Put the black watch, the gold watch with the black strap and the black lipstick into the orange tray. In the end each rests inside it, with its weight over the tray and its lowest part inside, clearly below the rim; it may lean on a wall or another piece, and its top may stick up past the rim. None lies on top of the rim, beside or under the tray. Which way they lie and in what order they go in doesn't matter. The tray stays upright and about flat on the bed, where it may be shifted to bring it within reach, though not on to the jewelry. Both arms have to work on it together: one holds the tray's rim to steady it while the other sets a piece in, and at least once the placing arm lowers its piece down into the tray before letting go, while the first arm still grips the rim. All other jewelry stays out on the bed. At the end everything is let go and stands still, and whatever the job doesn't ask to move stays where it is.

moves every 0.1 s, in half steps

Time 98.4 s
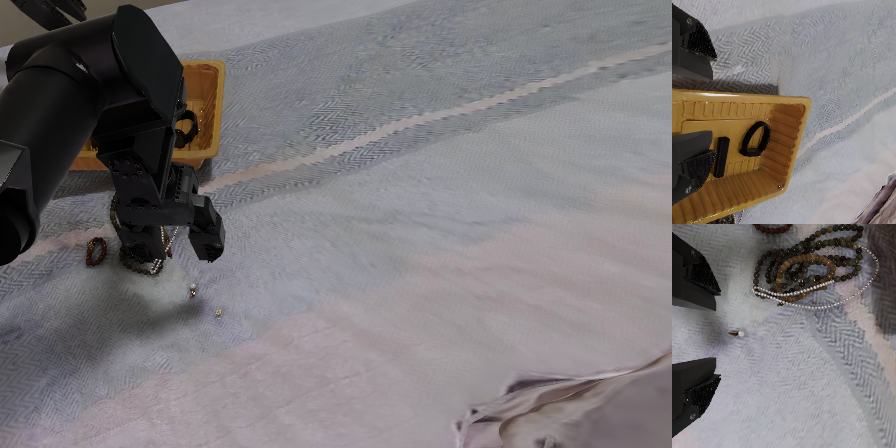C548 R451681401500598517600500498044e426589325 L403658498572568485505474404047e302634464

done
